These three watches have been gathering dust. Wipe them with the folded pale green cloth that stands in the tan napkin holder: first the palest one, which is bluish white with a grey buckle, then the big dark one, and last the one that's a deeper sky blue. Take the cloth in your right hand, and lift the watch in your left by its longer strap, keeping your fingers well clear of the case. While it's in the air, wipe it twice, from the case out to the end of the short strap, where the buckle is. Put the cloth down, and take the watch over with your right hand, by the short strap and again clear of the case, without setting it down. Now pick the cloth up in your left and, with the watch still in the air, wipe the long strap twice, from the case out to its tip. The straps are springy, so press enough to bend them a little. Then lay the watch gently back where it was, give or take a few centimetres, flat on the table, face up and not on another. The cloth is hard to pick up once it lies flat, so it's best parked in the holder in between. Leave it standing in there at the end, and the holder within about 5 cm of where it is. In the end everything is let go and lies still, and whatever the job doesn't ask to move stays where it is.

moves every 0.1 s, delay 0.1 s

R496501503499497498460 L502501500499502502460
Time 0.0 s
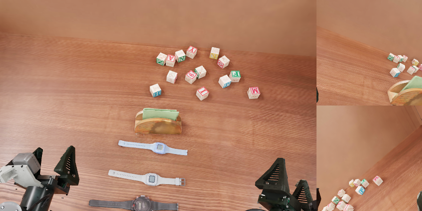C559 R578647296540499592572562469092 L442652308513507599592462491091

R493501506498494496460 L504503500498505505460
R485502512496488492478 L510506500496510510472
R479504516494483489500 L514507499494514514490
R474507519492479487500 L518505498494518516495
R472507520491477486500 L520497498496520517500
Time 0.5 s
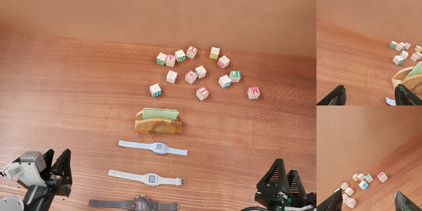C559 R574647299531500595579555475049 L444658309519517597594469487043

R470507520491476485500 L521490498498522517500
R469503519493475485500 L521490498498522517500
R468497518494475484500 L520491498499522517500
R469492518496475484500 L520490498499522517500
R470485519498475484500 L519490499500522517500
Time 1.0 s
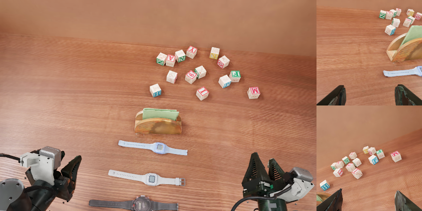C559 R565654307504513599591540491049 L450663308535535587594485468043

R471484519499475484500 L518490500500521517500
R471485519499475484500 L518490501500521517500
R471485519499475484500 L518490502500521517500
R471484519500475484500 L518490503501521517500
R471486519499475484500 L517491503501521516500
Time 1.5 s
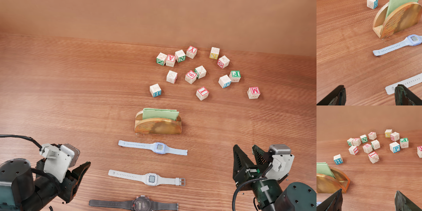C559 R555657315477527593596523517049 L456667307546555570584500445043

R469487519500475485500 L516492503500521516500
R469487519500475485500 L516491504500521516500
R470488519500475485500 L517491505501520516500
R471487519500475485500 L516492507501519516500
R472486520501474485500 L513494508501518516500
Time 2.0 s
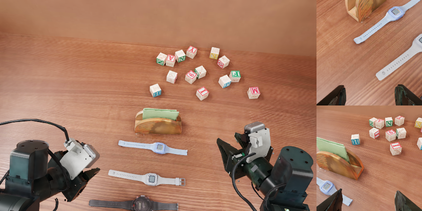C559 R545658320458541581591513540049 L462670305549570552567508426043

R472486520502474486500 L512495509500518516500
R472486520502474486500 L512496508500518516500
R472487520502475486500 L513494510501518516500
R472487521503475487500 L512495510501518516500
R473488522503475487500 L512496510500517516500
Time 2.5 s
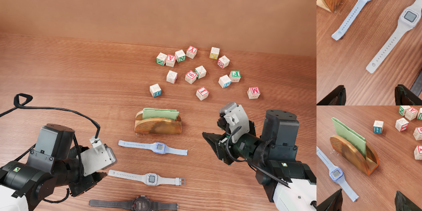C559 R536660327445557561576505565049 L467673304542585532545511411043

R473490521502475487500 L512497510499517515500
R473490522502475488500 L513498511499517515500
R474490523502475488500 L513499511499518515500
R475491523502475488500 L514499511499518515500
R475493524502476487500 L514499511499518514500
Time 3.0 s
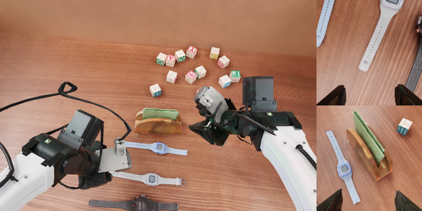C559 R526660333439571536553503585049 L471676304528595515520509402043

R476494524502476487500 L514500511499517514500
R484494519504483491500 L510498511501512509500
R486495518504485492500 L510498510501511508500
R487495515502486493500 L509497509500511508500
R484496516502485493500 L511498509499511509500
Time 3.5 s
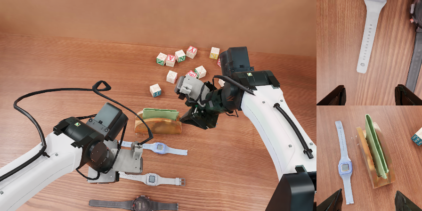C559 R520661339443580517531502595049 L475679304514599504501504400043

R488498512502489495500 L509497510501508505500
R489497510502490496500 L508497510502507504500
R490496510502492496500 L508497509501506504500
R489496511502491496500 L509498508500506504500
R489498509501492496500 L509498508500506504500
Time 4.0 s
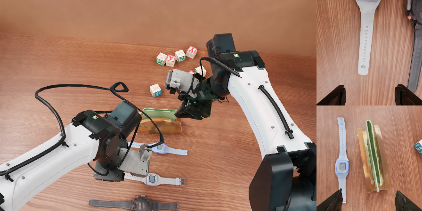C559 R516661342447584509519502598049 L477680305505600500490501400043

R489499509501492497500 L509498508500506504500
R489499509500492497500 L509498508501506504500
R491498507501493498500 L508497508501505502500
R493498506502495499500 L506496508502503501500
R495497503502497500500 L506496508
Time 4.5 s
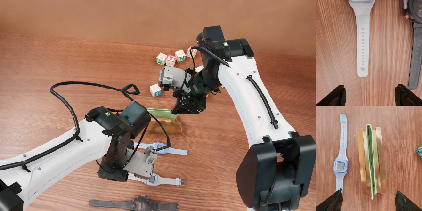C559 R514661345450587503511503599049 L478681305499600497484497401043

R495496503 L505496507
R495497502 L506496507
R495497502 L504497505
R496499501 L503498503
R497499500
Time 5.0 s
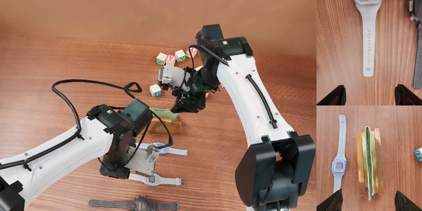C559 R513661345450587503509501600049 L479680306499600499483499401043

hold
hold
hold
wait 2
R497506499499499500500 L499509498499500501500
R494512498 L497517495498500501500
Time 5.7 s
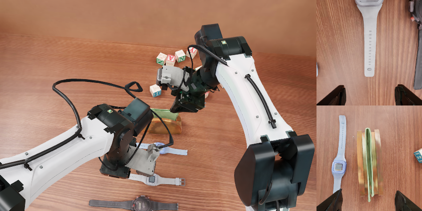C559 R513661345450587503509501600049 L480680306499600499483499401043

R490520498498497500500 L496530493497500502500
R488526497497497500500 L495538491497500502500
R491526496496497499500 L493535489496500503500
R492526496496497499500 L493530489496500503500
R493522497498498500500 L495525492
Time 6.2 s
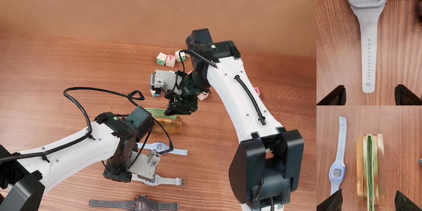C559 R508667345451587500505503600049 L480690306498600498482498402043

R494520497498498500500 L496524492
R495519495497498500500 L495522491
R496516496 L495518492
R496514497 L495515494499499501500
R496513497499499500500 L496514495
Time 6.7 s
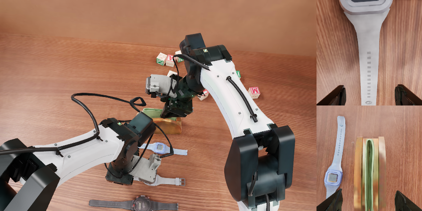C559 R506671346451587499502502600049 L480696306498600498482498402043

R496512498 L496514496499499500500
R496512497 L496515496499499500500
R496513497499500500500 L496515496499499500500
R498512497 L495512494
R500511495 L494509493
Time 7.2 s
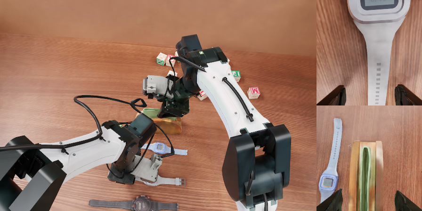C559 R504672347450587501501500600049 L482699308499600500482500402043

R501508496 L494508492
R501508496 L494507493
R501507496 L494507493
R501508496 L494507493
R501505497 L495506494
R501503498 L496505494
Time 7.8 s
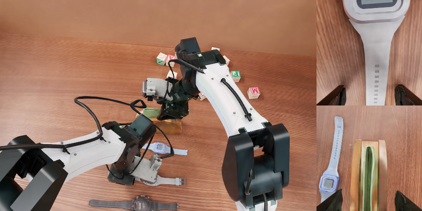C559 R504674346450587499501501600049 L481699307499600500482499402043

L496506494
L496505494
L495505494
R500498501 L496505494
R500498501 L496505494
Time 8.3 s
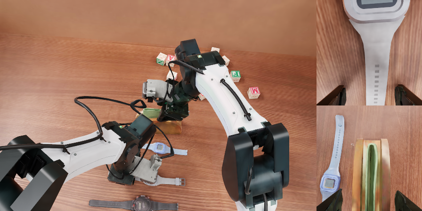C559 R504675345451587499501502600049 L481699307499600500482499402043

R500498501 L496505494
R500498501 L496505494
R500498501 L496506494
R500498501 L495505494
L495505494
R500498501501500500460 L496505494499500501460
R500498501500500500460 L496505494499500501460
R500498500500500500474 L495506492498500501481
R500498501501500500492 L495505493498499501485
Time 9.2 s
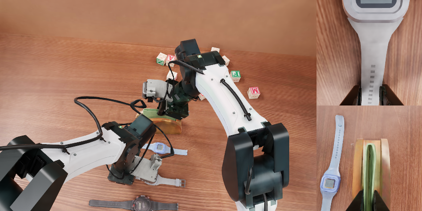C559 R504675345450587499501502600007 L481699308500600501482501402017

R500498501 L494505493497499501485
L495505493497499501485
L495505492
R499490502502500500496 L496504492
R499481503503500501496 L496503492
R499468503505500501496 L496500492497500499490
R498459502506500501496 L496496493497500498490
R498454500507500501496 L497491493497500496490
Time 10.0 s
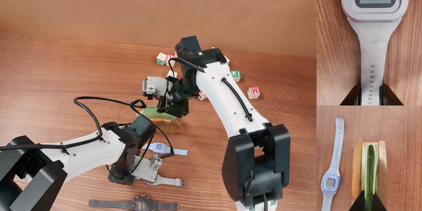C559 R504671346450587499501502600005 L481699308500600501482501402017

R498449499509499501496 L498485494498500495490
R499446497510499501496 L499479495498500493490
R499446496511500500496 L502474499500500491490
R504449491509502500496 L504471502500500490490
R508453486506505500496 L505471502500500490490
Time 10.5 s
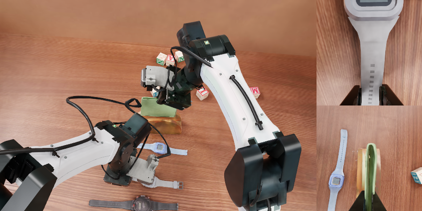C559 R503658345449586504501496600005 L480696305503600497482498402016

R513453482503510503496 L506472503501500489490
R517454479500515505496 L508470506502500489490
R516467480498513505496 L508473506502501490490
R519470479495515506496 L508473506502501490490
R520472477493517507496 L510471508503500490490
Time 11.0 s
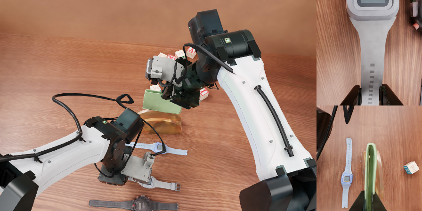C559 R506641339447584514513492599005 L479691304508599494482495402016

R518474479493516507496 L510470509504500490490
R518470477494518509496 L511467511504500489490
R518469475493520511496 L510466511504500488490
R517472474491522513497 L510464512504500488490
R515473477491523514497 L510462511504501488490
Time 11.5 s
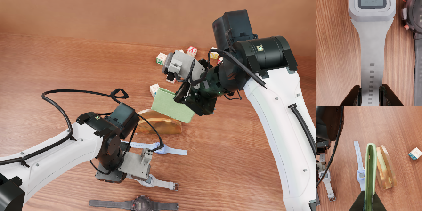C559 R513631331444580519534502594005 L479686304514599493483496402016

R511481480490522515497 L511462512504501488490
R509487483489522516497 L511462513505501487490
R506495485488521517496 L511461514506501487490
R504498486487521517497 L510461514506501488490
R502501486486521518497 L510460515506501488490
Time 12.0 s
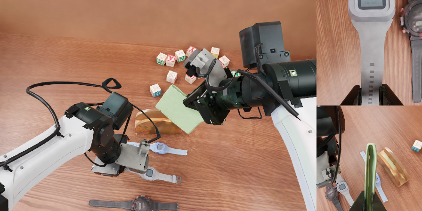C559 R517625325437572529557518580005 L480678306522597494482497402016

R502502487486521518496 L510460516506501488490
R502502487486521518497 L510459517506501488490
R502502487486521518496 L510458517507501488490
R503503487485521518497 L510458518507501488490
R503504487485521518497 L509459518507501488490
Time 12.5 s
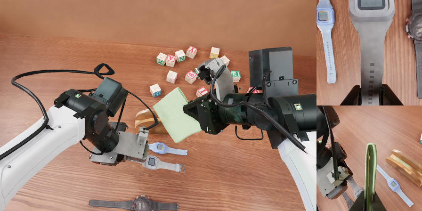C559 R517626322431562537569540561005 L481669311529596496482501402016

R503504488486520517497 L509460518507502489490
R504504489487518515497 L509463516506502490490
R503504491488515513497 L508468513506502491490
R503504494491510509497 L507476510504501492490
R503504495492509507497 L506479508503501493490
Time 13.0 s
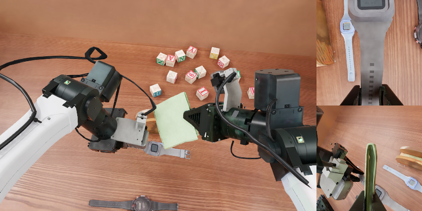C559 R517626318429554545570561537005 L483660316536593501482508402016

R503504495494508507497 L506478508503501494490
R503503494495508506497 L506478509503501494490
R503503494495508506496 L505479510503501494490
R503504495496508506496 L505481510503500494490
R504505496496507505497 L505481509503500494490
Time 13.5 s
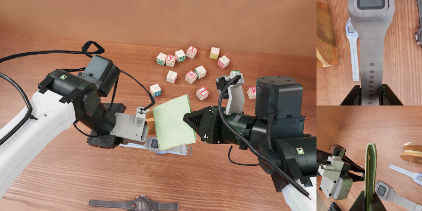C559 R517626317429552548568567529005 L483657318538593502481509402016

R504505497496506503497 L505483506502501494490
R504504499498504501497 L504485505502501495490
R504504499499503500497 L504487504502501495490
R504504499 L504488505502500495490
R504504499 L504488504502500495490
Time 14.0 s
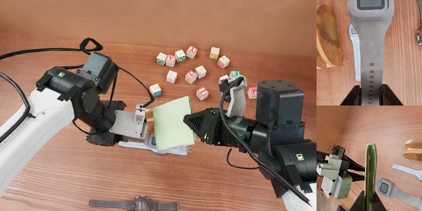C559 R517627316429550549566571523005 L483656318539592502481510402016

R503502500 L504488504502500495490
R502502500 L504489504502500496490
R502501500 L503491503501500497490
L502494501
L500497500
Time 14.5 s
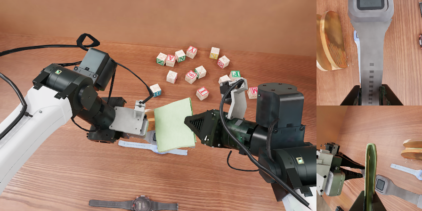C559 R518628316430551550567571522005 L484653320543590504482512402016

hold
hold
hold
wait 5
R499508501
R498516503
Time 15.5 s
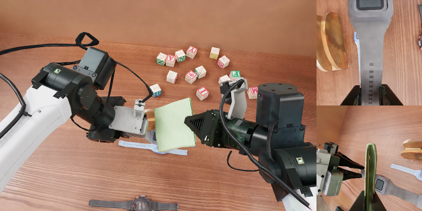C559 R518628316430551550567571523005 L484652319543590503482512402016

R498528504
R500535504
R509531501
R517524500
R521519501
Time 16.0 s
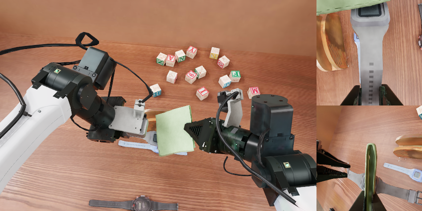C559 R521639317432552552568571520005 L484652319543590503482512402016

R519519500501497500497
R518520498501495500497
R519519499501495501497
R520518499500495501497
R520519498500494501497
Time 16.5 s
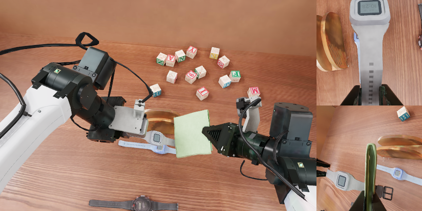C559 R531644318433552553569570519005 L484652319543590503482512402016

R519519499500494501497
R519519499501494502497
R522512497501494502497
R525503494502494502497
R523476494504494501497
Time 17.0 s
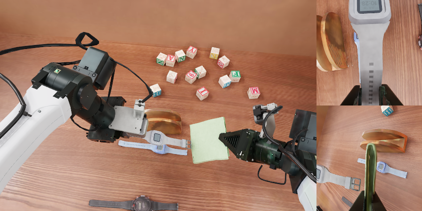C559 R544653315432554550568572513005 L484652319543590503482512402016

R520448498509494500496
R500434503512494499496
R482435506512494499497
R466452504508496500497
R457466504504497502497
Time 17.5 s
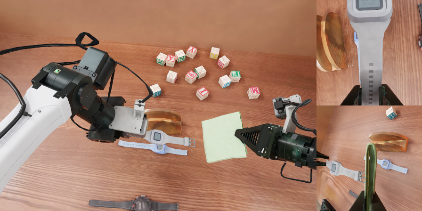C559 R544635314431552550568570522005 L484652319543590503482512402016

R456479504
R457489504496502503497
R457495503494504502497
R458500503493505502497
R466513505493505502497
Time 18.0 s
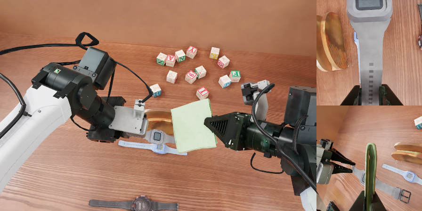C559 R524627316428549550567568529005 L484652319543590503482512402016

R472525506493505501497
R488534505493505501497
R500536504494504500497
R513531503496503500497
R519525501
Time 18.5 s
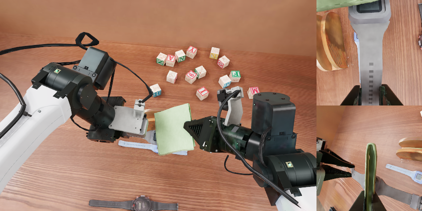C559 R519636317430550550567570524005 L484652319543590503482512402016

R522520502
R519519501500497501497
R518518500501495501497
R519520499500495501497
R520519499500495501497
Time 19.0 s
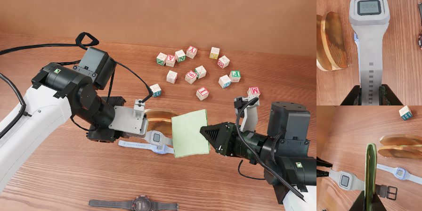C559 R530644318433551553569570519005 L484652319543590503482512402016

R520519498500495501497
R520519498501494501497
R520520498501494501497
R523507496501494502497
R526493493502494502497
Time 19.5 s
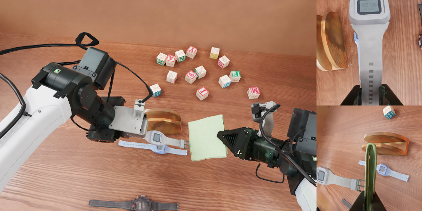C559 R542652317433554551568571515005 L484652319543590503482512402016

R524463496506494501497
R522438502511493499497
R512449507513493499497
R506471510512494499497
R500491506506496501497
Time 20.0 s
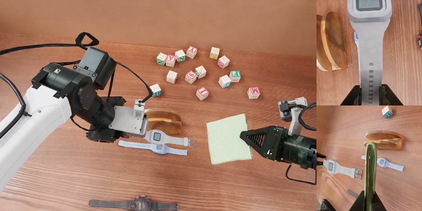C559 R550639314432553550568571519005 L484652319543590503482512402016

R499494505503497502497
R499493505503498502497
R499493505503498502497
R499494504503498502497
R500495503
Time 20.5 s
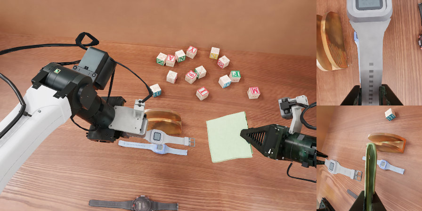C559 R550639315430552550567571521005 L484652319543590503482512402016

R500497502
hold
hold
hold
hold
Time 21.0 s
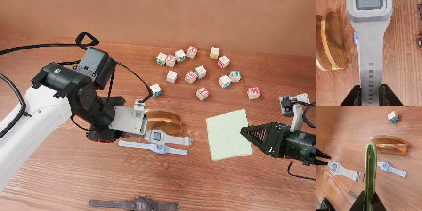C559 R550638315429550550566571523005 L484652319543590503482512402016

R499501501501498497497
R499501501502495495497
R497502502504489491497
R496505503507485487497
R495506504510482484497
R494507503511480482497
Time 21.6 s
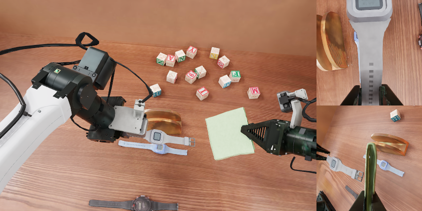C559 R550637316427553544568565534005 L484652319543590503482512402016

R494507503511479481497
R495508503511479481497
R495508503511479481497
R494509503511479481497
R490510506511478482497
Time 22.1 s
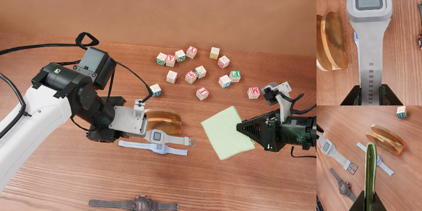C559 R548638318428561534567548556005 L484652319543590503482512402016

R486511507511478482497
R481513510510479483497
R478513511509479483497
R473514515509480484497
R470515519510480484497
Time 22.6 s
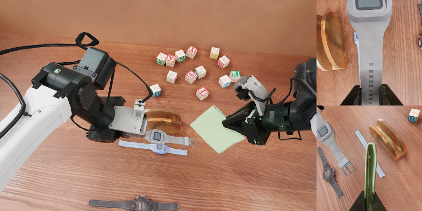C559 R540640322432569523555527579005 L484652319543590503482512402016

R467516520509481485497
R466516521508483486497
R474514517506487488497
R474514517506488489497
R472513520507487489497
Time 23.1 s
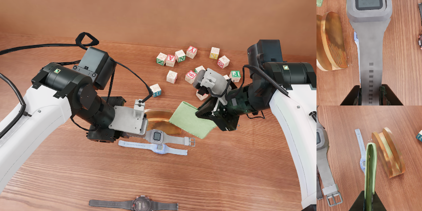C559 R526645329437576515536511593005 L484652319543590503482512402016

R472512518506488489497
R471514518506487489497
R472513518507487489497
R474513517506488490497
R483512509504492492497
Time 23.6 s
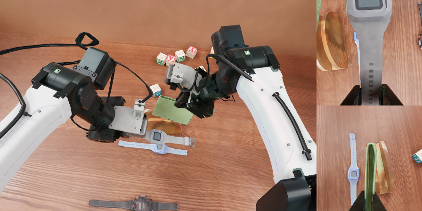C559 R511648338442581512517498599005 L484652319543590503482512402016

R487510508503493492497
R488509507503494492497
R486509508503494493497
R487511505502494493497
R490510505502495494497
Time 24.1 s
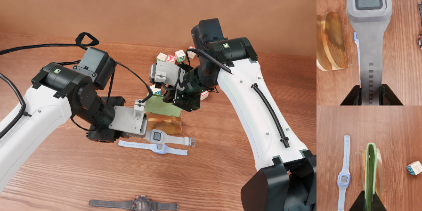C559 R506650342446583511508493599005 L484652319543590503482512402016

R492509504502496494497
R492508503501496495497
R492508503501497495497
R491509503501496495497
R493508501500497495497
